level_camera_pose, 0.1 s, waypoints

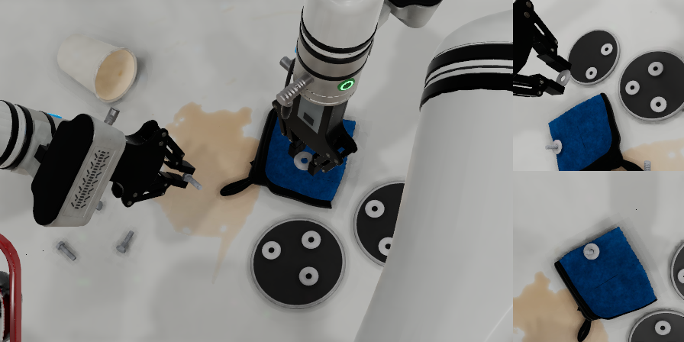R -62 739 374, -21 98 -2, 69 13 -72, 20. L -203 775 381, 52 84 17, -54 47 -70, 10. Camera 871, -14 89 43, 99 15 0
R484685344479598498569513428020 L449694345552584517446547430010

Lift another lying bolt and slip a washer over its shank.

R475679345471596498563518425014 L450688342565574516462550422000
